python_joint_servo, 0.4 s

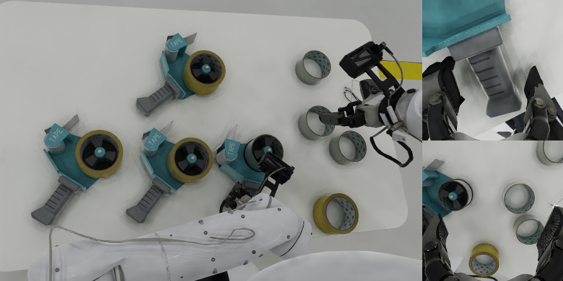R joints -38 -19 30 -122 -19 19 58, 396 -233 222, 40 23 -89, 50 -87 0, 108. L joints 62 -86 -10 -87 66 41 -68, 221 -91 17, 22 -15 -96, -58 -81 0, 75. Camera 161 205 848, 24 -25 -94, -6 -97 24
right.servo_j([-0.668, -0.324, 0.515, -2.133, -0.330, 0.333, 1.004])
right.gripper.move(0.108)
left.servo_j([1.088, -1.504, -0.179, -1.519, 1.160, 0.724, -1.193])
left.gripper.move(0.075)

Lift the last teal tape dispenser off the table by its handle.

left.servo_j([1.093, -1.505, -0.182, -1.519, 1.163, 0.728, -1.187])
left.gripper.move(0.001)
